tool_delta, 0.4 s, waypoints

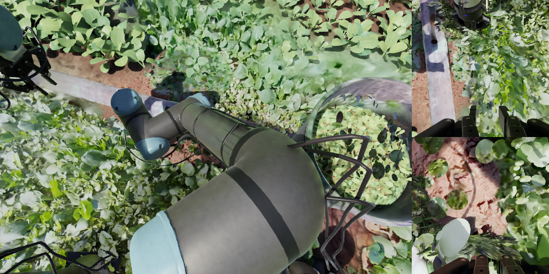R -217 806 296, -1 100 -1, -61 -1 -79, 13. L -471 539 375, 16 99 -7, -45 0 -89, 34. Camera 1135, -2 93 37, 100 2 0

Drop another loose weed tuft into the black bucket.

R584450341500500500487 L500500500500500500499
